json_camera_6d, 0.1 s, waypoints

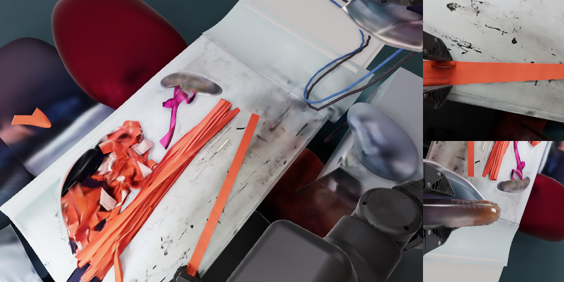R 425 -328 515, -44 -3 90, 42 -89 17, 39. L -70 437 796, 21 -11 97, 91 39 -15, 36. Camera 917, 0 -37 -93
{"right": {"position": [0.425, -0.328, 0.515], "rotation": [-0.792, -0.454, -0.408, 0.421, -0.890, 0.175], "gripper": 0.039}, "left": {"position": [-0.070, 0.437, 0.796], "rotation": [0.366, -0.913, -0.179, 0.907, 0.393, -0.152], "gripper": 0.036}}

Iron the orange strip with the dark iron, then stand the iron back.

{"right": {"position": [0.428, -0.331, 0.511], "rotation": [-0.776, -0.474, -0.417, 0.447, -0.879, 0.167], "gripper": 0.000}, "left": {"position": [-0.070, 0.437, 0.796], "rotation": [0.368, -0.913, -0.174, 0.904, 0.396, -0.163], "gripper": 0.023}}
